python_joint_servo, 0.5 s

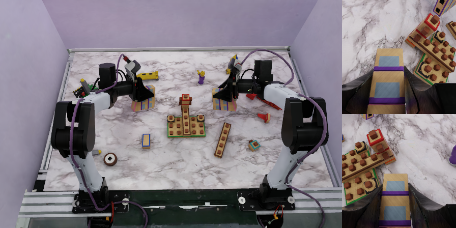R joints 1 108 67 -6 -67 -30, 409 -148 117, 26 92 -29, 92 -33 -23, 32. L joints -6 106 61 12 57 5, 421 130 106, 39 -87 -30, -78 -49 39, 31. Camera -166 52 944, 50 -1 -87, -1 -100 0
right.servo_j([0.022, 1.877, 1.174, -0.103, -1.164, -0.523])
right.gripper.move(0.032)
left.servo_j([-0.099, 1.854, 1.069, 0.205, 0.987, 0.094])
left.gripper.move(0.031)

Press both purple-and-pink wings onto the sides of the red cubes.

right.servo_j([0.073, 2.023, 1.137, 0.527, -1.476, -0.333])
right.gripper.move(0.000)
left.servo_j([-0.122, 2.008, 1.062, 0.806, 1.346, -0.007])
left.gripper.move(0.000)
